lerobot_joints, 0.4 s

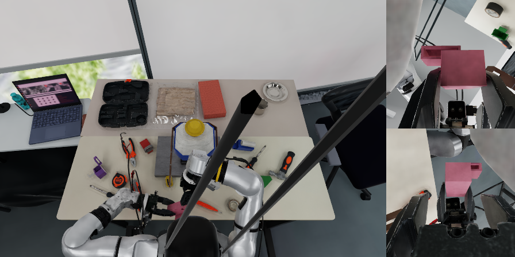R joints -126 -35 88 6 -93 -73 -66, 166 29 210, -43 29 -86, -89 3 46, 55. L joints -18 100 -37 -31 99 -3 62, 135 68 159, -17 -95 -26, 89 -4 -46, 32. Camera -2 0 981, 49 -1 -87, -1 -100 0
{"right_j1.pos": -126.5, "right_j2.pos": -34.6, "right_j3.pos": 87.9, "right_j4.pos": 5.6, "right_j5.pos": -93.4, "right_j6.pos": -73.3, "right_j7.pos": -66.4, "right_grip.pos": 68, "left_j1.pos": -18.0, "left_j2.pos": 99.5, "left_j3.pos": -37.4, "left_j4.pos": -31.4, "left_j5.pos": 99.2, "left_j6.pos": -2.8, "left_j7.pos": 62.3, "left_grip.pos": 39}

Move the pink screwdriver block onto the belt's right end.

{"right_j1.pos": -127.0, "right_j2.pos": -34.7, "right_j3.pos": 88.9, "right_j4.pos": 5.8, "right_j5.pos": -92.8, "right_j6.pos": -72.7, "right_j7.pos": -66.1, "right_grip.pos": 66, "left_j1.pos": -18.5, "left_j2.pos": 99.8, "left_j3.pos": -36.5, "left_j4.pos": -31.0, "left_j5.pos": 98.9, "left_j6.pos": -3.4, "left_j7.pos": 61.9, "left_grip.pos": 0}
